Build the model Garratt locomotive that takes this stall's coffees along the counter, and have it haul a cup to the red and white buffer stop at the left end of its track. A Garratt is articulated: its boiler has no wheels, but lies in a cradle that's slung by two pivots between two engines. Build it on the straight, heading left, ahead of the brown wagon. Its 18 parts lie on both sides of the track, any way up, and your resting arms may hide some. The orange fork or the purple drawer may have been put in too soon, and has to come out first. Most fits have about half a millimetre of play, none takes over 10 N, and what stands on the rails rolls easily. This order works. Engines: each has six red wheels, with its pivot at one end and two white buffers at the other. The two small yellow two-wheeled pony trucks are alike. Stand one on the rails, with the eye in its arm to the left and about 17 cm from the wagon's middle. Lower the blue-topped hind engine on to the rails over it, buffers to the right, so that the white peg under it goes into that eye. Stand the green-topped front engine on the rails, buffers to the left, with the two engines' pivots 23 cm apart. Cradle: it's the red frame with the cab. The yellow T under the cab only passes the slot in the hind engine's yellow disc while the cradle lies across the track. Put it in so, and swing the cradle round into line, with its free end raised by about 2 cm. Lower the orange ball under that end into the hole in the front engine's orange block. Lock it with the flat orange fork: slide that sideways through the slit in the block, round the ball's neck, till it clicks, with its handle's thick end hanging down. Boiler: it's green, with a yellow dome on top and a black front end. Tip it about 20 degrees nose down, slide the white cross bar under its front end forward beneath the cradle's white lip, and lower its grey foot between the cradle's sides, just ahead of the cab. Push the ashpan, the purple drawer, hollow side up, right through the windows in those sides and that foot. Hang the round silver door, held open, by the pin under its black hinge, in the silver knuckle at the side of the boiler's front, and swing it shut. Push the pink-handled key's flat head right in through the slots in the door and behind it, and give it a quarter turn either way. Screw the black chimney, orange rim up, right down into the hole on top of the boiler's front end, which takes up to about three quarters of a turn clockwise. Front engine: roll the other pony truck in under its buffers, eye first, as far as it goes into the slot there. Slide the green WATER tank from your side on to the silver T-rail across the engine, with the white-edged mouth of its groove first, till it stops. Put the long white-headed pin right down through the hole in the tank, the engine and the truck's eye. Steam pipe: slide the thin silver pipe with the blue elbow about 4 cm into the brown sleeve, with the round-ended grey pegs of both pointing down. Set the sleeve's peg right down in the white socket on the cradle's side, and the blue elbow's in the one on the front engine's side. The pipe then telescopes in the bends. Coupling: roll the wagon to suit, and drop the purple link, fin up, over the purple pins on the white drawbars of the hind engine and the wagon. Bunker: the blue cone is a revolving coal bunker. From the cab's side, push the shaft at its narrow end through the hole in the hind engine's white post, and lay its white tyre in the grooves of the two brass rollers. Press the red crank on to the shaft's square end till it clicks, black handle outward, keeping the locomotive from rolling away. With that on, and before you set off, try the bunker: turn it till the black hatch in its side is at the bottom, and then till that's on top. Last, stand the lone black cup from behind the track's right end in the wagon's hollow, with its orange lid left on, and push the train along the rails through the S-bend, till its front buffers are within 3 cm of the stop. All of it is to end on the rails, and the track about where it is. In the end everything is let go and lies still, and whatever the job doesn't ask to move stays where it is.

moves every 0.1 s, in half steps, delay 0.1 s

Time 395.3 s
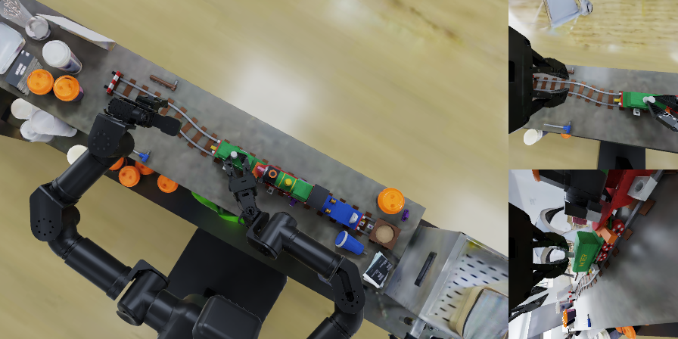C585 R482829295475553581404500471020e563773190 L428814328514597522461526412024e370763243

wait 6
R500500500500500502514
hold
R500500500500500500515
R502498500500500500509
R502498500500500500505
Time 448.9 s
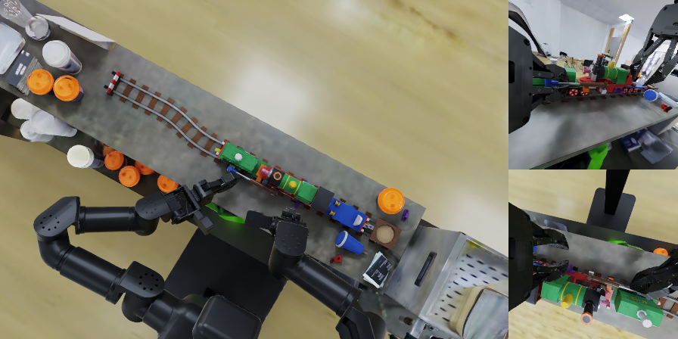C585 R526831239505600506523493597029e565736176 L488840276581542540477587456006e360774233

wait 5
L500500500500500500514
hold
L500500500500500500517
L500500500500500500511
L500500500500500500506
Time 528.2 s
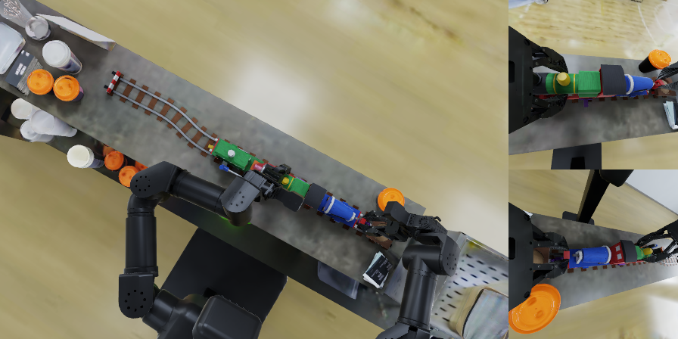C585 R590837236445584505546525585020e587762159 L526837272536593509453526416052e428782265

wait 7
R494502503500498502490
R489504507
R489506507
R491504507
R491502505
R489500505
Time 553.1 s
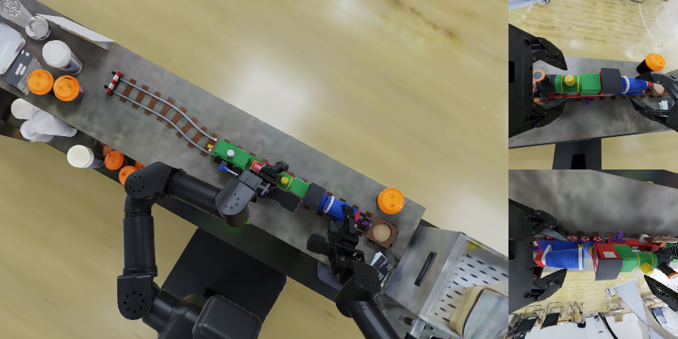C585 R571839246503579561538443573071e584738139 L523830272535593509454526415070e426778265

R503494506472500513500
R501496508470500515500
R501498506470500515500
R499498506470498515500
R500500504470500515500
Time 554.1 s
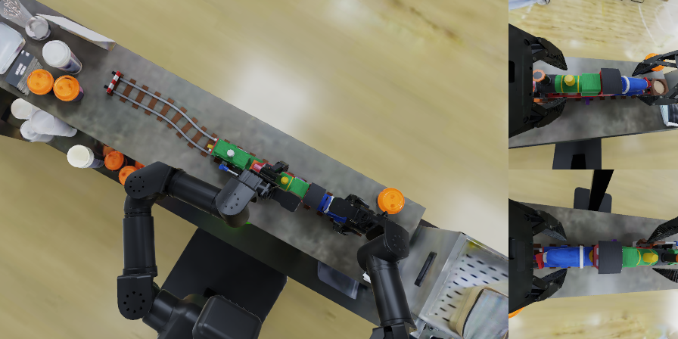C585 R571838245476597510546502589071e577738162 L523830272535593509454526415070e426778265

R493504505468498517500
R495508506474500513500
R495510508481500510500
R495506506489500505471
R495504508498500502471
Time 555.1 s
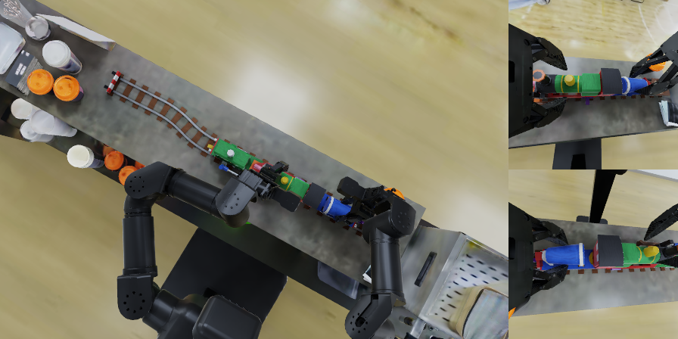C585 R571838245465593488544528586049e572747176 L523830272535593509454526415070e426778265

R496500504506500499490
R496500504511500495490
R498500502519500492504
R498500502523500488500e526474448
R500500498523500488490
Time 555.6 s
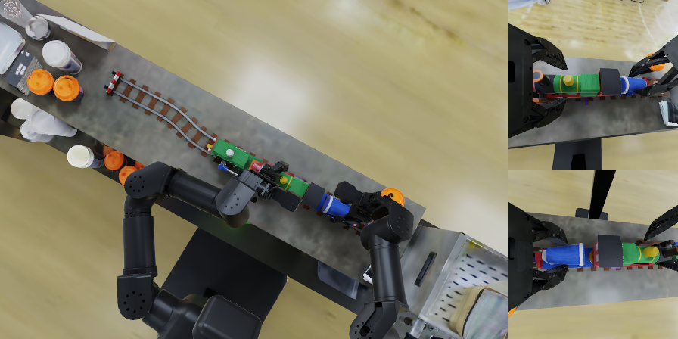C585 R571839246470595497545517588049e574743171 L523830272535593509454526415070e426778265

R498498498523500490490
R498498498523500488504
R498498498523500488500
R498498498523498488490
R498498498523500488490
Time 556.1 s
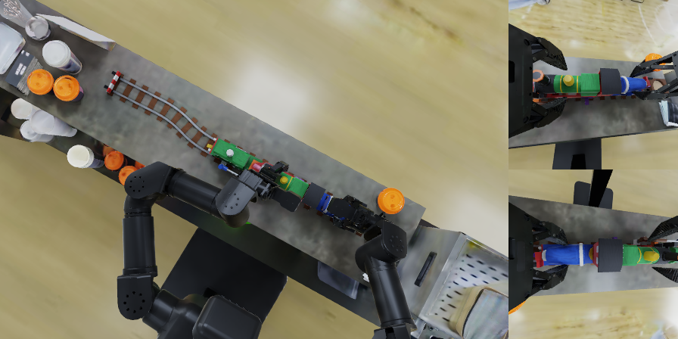C585 R571839247481596520545490589049e579738157 L523830272535593509454526415070e426778265

R498500498523500488504
R498498496523500488500
R498500496523500488490
R498500496523500488490
R498500498523500488504
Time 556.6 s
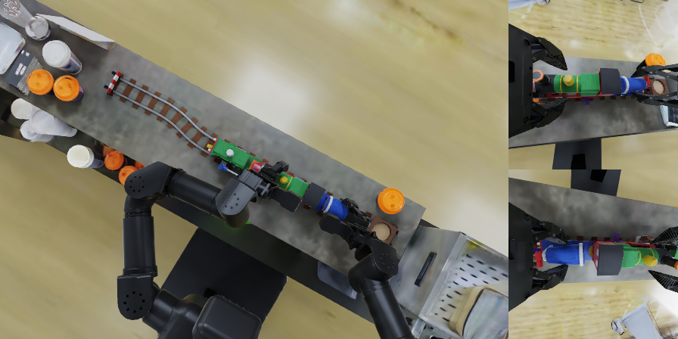C585 R571838247491592539543468584049e582737148 L523830272535593509454526415070e426778265

R498500498523500488500
R498500496523500488490
R498500496523500488490
R498500498523500488504
R498500498523500488500
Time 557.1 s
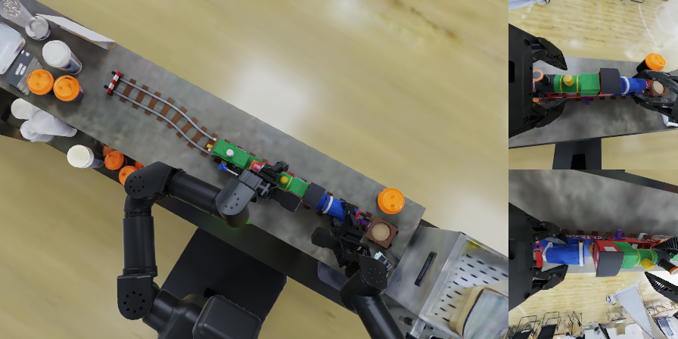C585 R572838248501581558538446575049e585739140 L523830272535593509454526415070e426778265

R498500498523500488490e515528473
R498502498523500488490e514530477
R498504498517500492504
R496504498513498495500
R496504498506500497523
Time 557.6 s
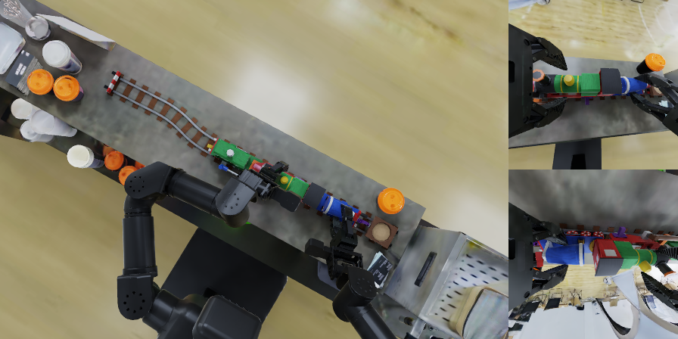C585 R572837248508568573532429563049e588744135 L523830272535593509454526415070e426778265

R496504496502500500523
R496500500500500500520
R500500500500500500509
hold
hold
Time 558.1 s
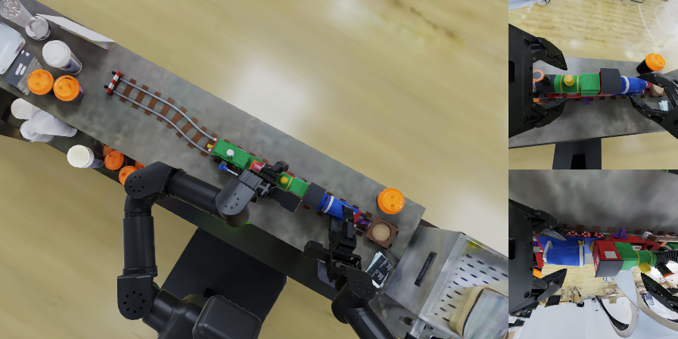C585 R572838248509567574531428562071e588745134 L523830272535593509454526415070e426778265

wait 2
R500500500492500503500
R500500500485500508500
R501494506479500512500
R502494504472500513500
R501490506470500515500
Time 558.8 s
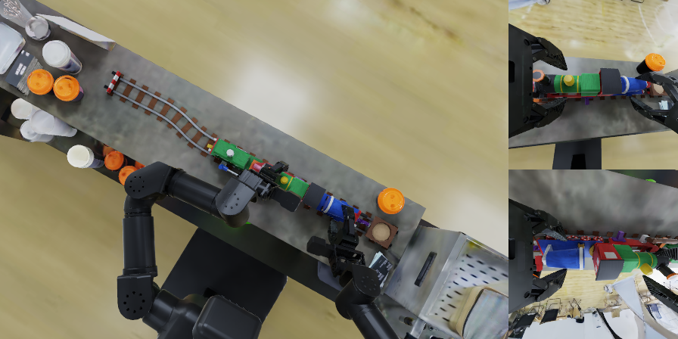C585 R571840246503577564536440571071e587743136 L523830272535593509454526415070e426778265

R501492506470500515500
R503494508470500515500
R501498506468500515500
R502498504468500515500
R500498504468500515500
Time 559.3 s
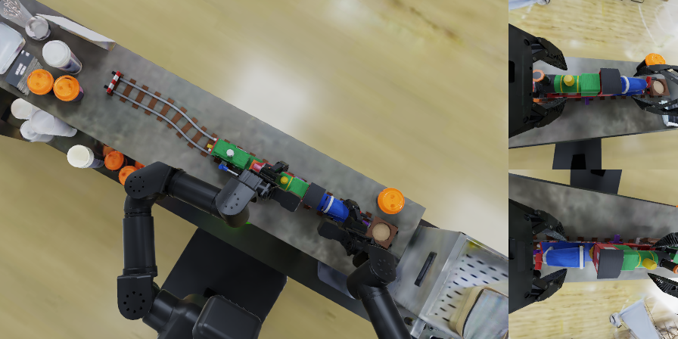C585 R571839246489593536543472586071e583738148 L523830272535593509454526415070e426778265

R499500506468500517500
R499502506468500517500
R500502504468500515500
R498502504468500515500
R495504506468500517500
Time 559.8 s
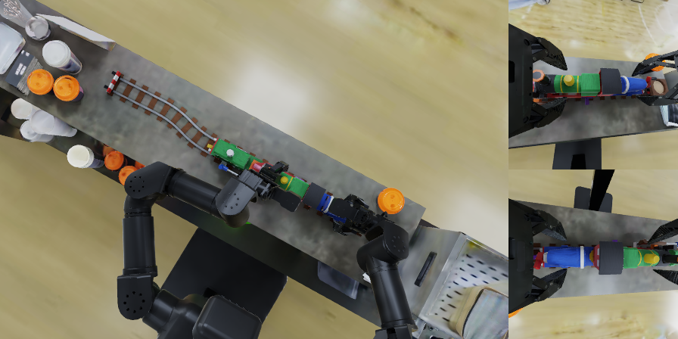C585 R571838245475596507545505589071e578741162 L523830272535593509454526415070e426778265

R497506506468502517500
R497506506474502513500
R495506506481500510500
R496504504489500505470
R495504506498500502470
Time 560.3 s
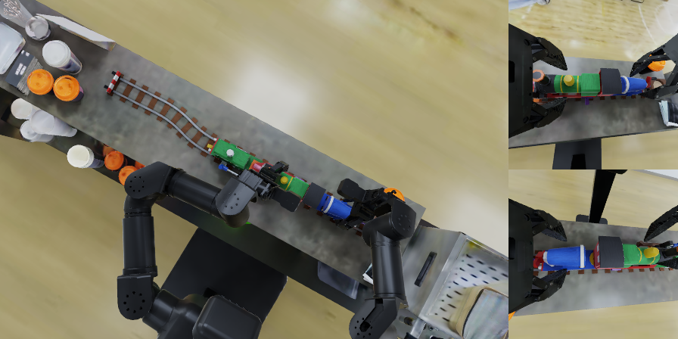C585 R571839245465593488544528586067e573747175 L523830272535593509454526415070e426778265

R496502504500500500475
R496500502500500500490
R496500502500500500493
R496500502500500502493
R496500502500500502493
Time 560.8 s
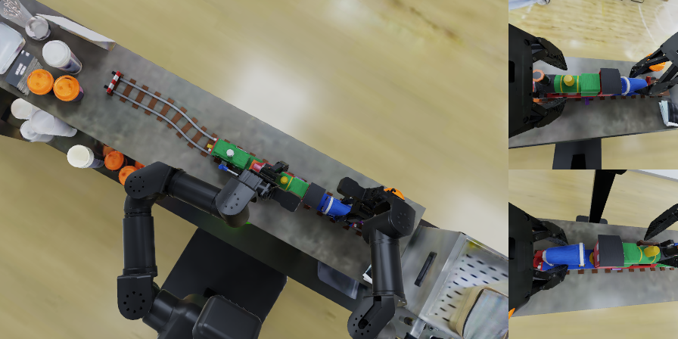C585 R571839245465593488544528585049e573748175 L523830272535593509454526415070e426778265

R496500502504500498490
R496500504511500495490
R498500502519500492490
R500500500523500488490
R500500496513498493490
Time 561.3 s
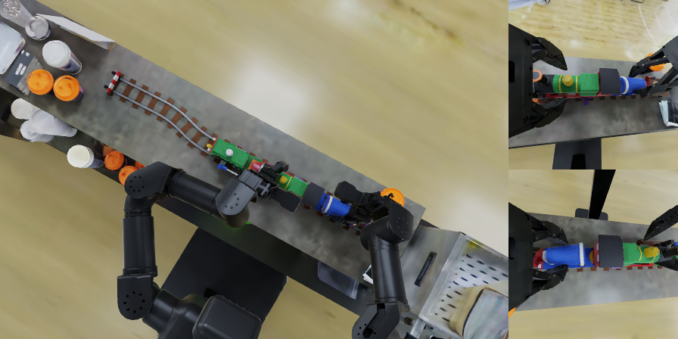C585 R570839246470596499545515588049e575745171 L523830272535593509454526415070e426778265

R499498494e509502487
Re507508495
hold
hold
R498500502511500495490
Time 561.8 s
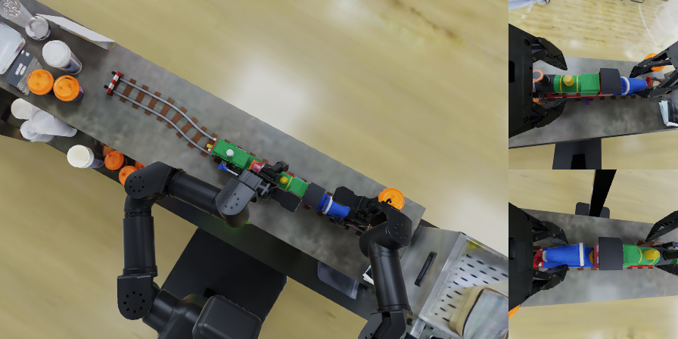C585 R571839246471596500545513589049e577743166 L523830272535593509454526415070e426778265

R500500502521500490490
R500500498523500488490
R500500496523500488490
R500500496523500488490
R500500496523500488490
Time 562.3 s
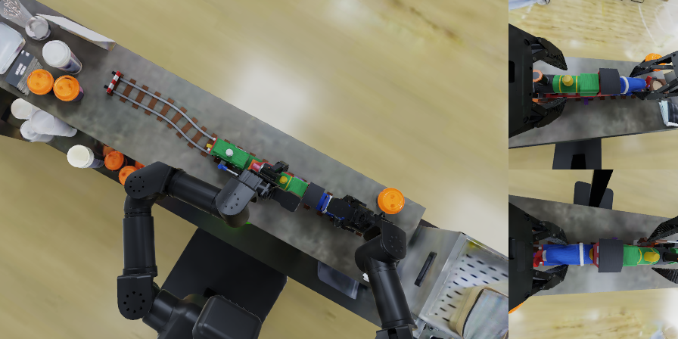C585 R571839247481596520545490589049e581740157 L523830272535593509454526415070e426778265

R500500496523500488490
R501500494523500488490
R501500494523500488490
R500500496523500488490
R500500496523500488490
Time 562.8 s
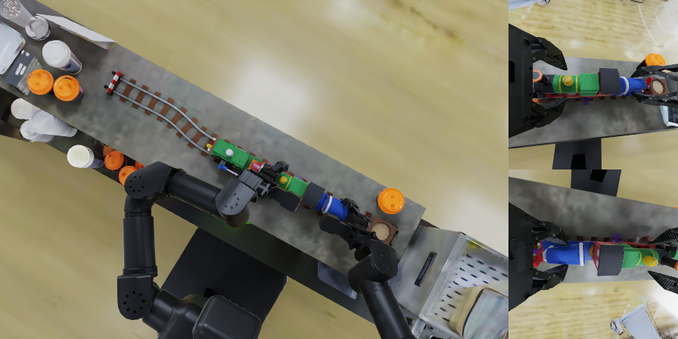C585 R571839248491592539543468585049e584740147 L523830272535593509454526415070e426778265

R500500496523500488490
R500500496521502488490
R500502496521502488490
R500502496523500488490e514524467
R498502496523500488490e516528467
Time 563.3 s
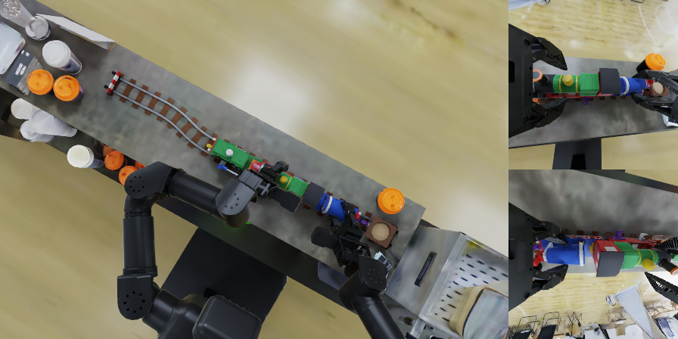C585 R571838248501581558538446575049e587742139 L523830272535593509454526415070e426778265

R498502496523500490490
R496502498523500490490
R498504496519500492490
R498504496513500493490
R498504496506500497523
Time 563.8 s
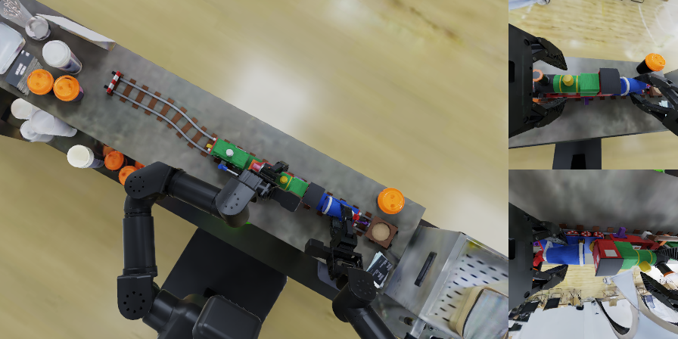C585 R572837248508568573532429563049e589748133 L523830272535593509454526415070e426778265

R498506496500500500523
R500504498500500500520
R502502500500500500509
hold
hold
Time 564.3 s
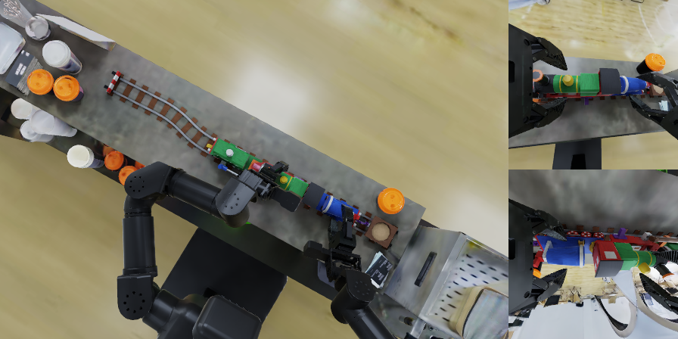C585 R571838248508567574531428562071e589748133 L523830272535593509454526415070e426778265

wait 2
R500502498492500503500
R500502498485500508500
R500494504479500512500
R502492504472500513500
R501490508470500515500
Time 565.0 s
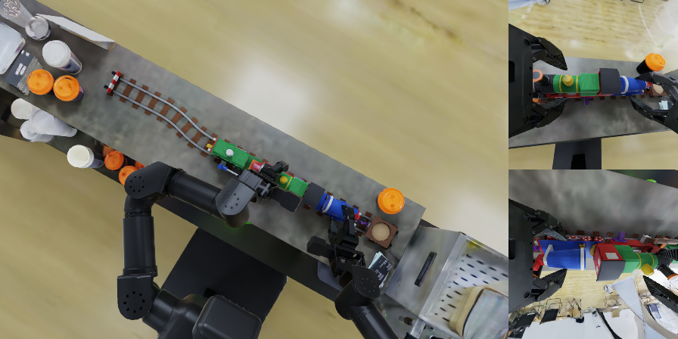C585 R571840246503577564536440571071e588746135 L523830272535593509454526415070e426778265

R501490508470500515500
R501492508470500515500
R499494506468500515500
R499496506468500515500
R499498506468500515500
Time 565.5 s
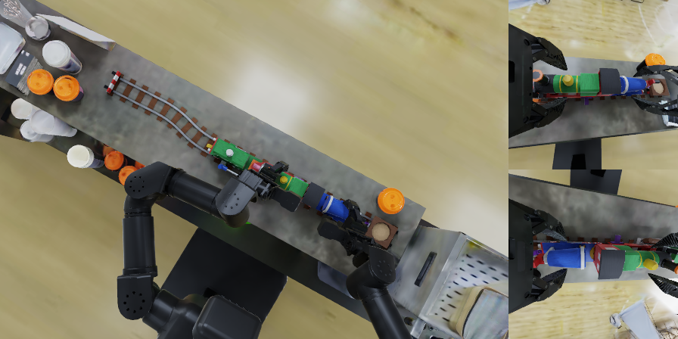C585 R571839246489593536544472586071e584741147 L523830272535593509454526415070e426778265

R500500504468500515500
R499500506468500515500
R497500506468500517500
R495502506468500517500
R497504506468500517500
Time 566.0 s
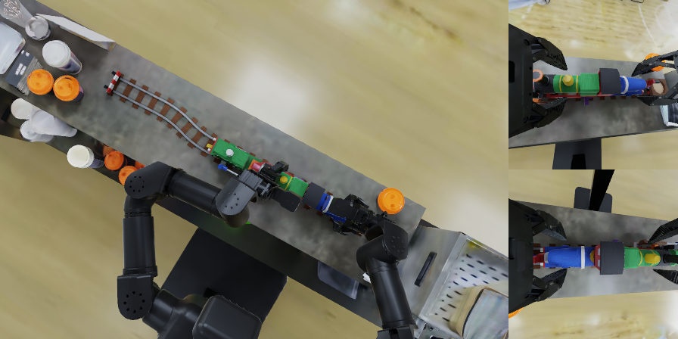C585 R571839245476597510545502589071e580742160 L523830272535593509454526415070e426778265

R495504506468500515500
R495504506475500511500
R493504507481500510500
R495504506491500507471
R495504506498500502471
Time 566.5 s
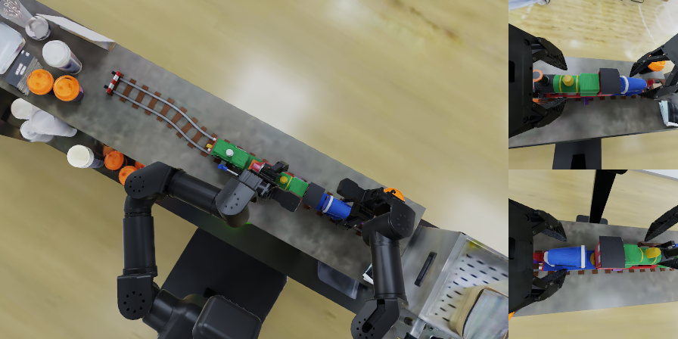C585 R571839245465593488544528586069e574749174 L523830272535593509454526415070e426778265

R496500502500500500476
R496498504500500500489
R496498504500500500494
R496498504500500500494
R496498502500500500494
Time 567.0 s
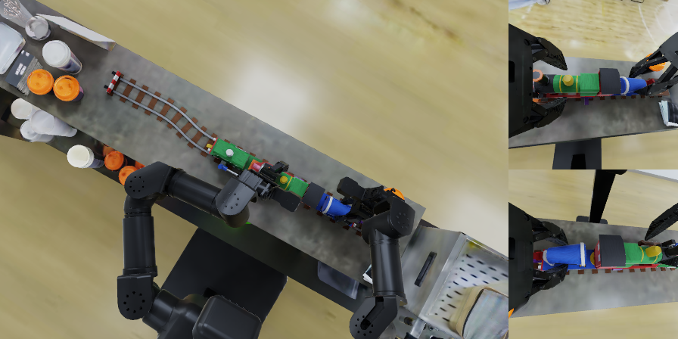C585 R571839245465593487544528585048e574749175 L523830272535593509454526415070e426778265

R496498502506500499504
R496498504511500495500
R498498502519500492500
R498498502523498490500
R498496498523498488500
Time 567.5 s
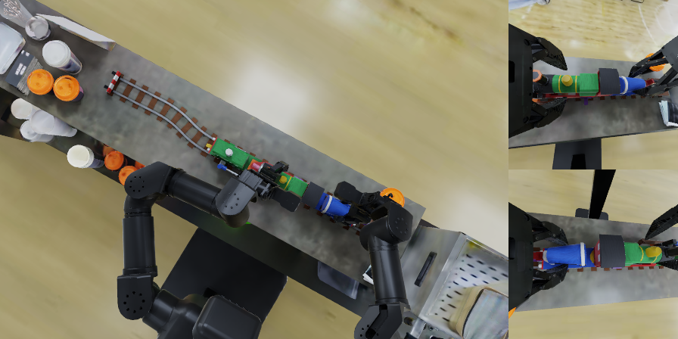C585 R570839246470595499545515588048e577746169 L523830272535593509454526415070e426778265

R500496498523500488500
R500496498523500488500e526490442
R500498498523500488500e524494444
R496498498525500489500
R494496497525498489500
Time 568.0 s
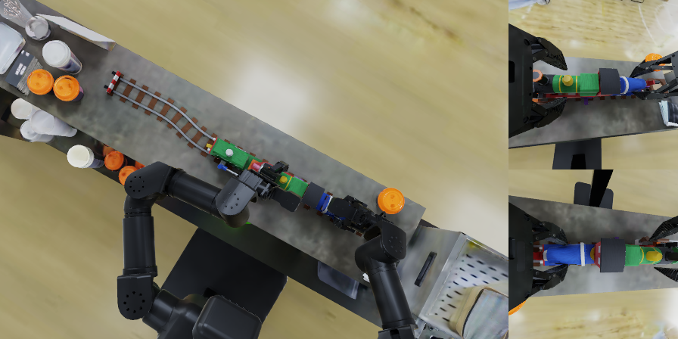C585 R571839247480596518545493589048e582743157 L523830272535593509454526415070e426778265

R496496496523500488500
R498498498523500488500
R498498498523498488500
R498498498523500488500
R498498498523500488500
